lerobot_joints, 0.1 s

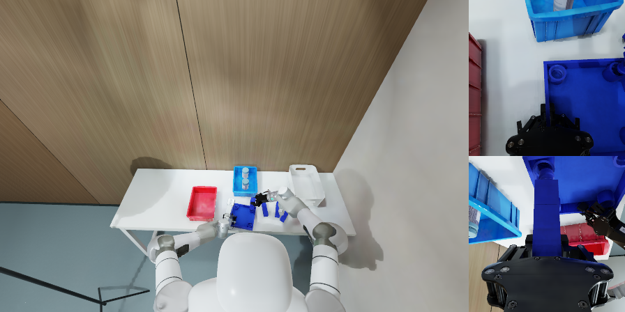R joints 84 18 -109 -38 -112 -10 -48, 618 -48 148, 23 67 -71, -94 33 0, 31. L joints -61 24 96 -71 -97 7 37, 579 96 23, 70 -11 -71, -16 -99 0, 6. Camera -64 29 1269, 69 4 -72, 5 -100 -1
{"right_j1.pos": 83.6, "right_j2.pos": 18.1, "right_j3.pos": -109.0, "right_j4.pos": -37.7, "right_j5.pos": -111.9, "right_j6.pos": -9.9, "right_j7.pos": -47.6, "right_grip.pos": 43, "left_j1.pos": -61.0, "left_j2.pos": 24.4, "left_j3.pos": 96.0, "left_j4.pos": -71.1, "left_j5.pos": -97.4, "left_j6.pos": 7.1, "left_j7.pos": 37.3, "left_grip.pos": 9}

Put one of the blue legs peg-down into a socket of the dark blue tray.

{"right_j1.pos": 83.3, "right_j2.pos": 17.8, "right_j3.pos": -109.0, "right_j4.pos": -36.7, "right_j5.pos": -111.8, "right_j6.pos": -9.7, "right_j7.pos": -47.9, "right_grip.pos": 0, "left_j1.pos": -61.0, "left_j2.pos": 24.4, "left_j3.pos": 96.0, "left_j4.pos": -71.1, "left_j5.pos": -97.4, "left_j6.pos": 7.1, "left_j7.pos": 37.3, "left_grip.pos": 0}
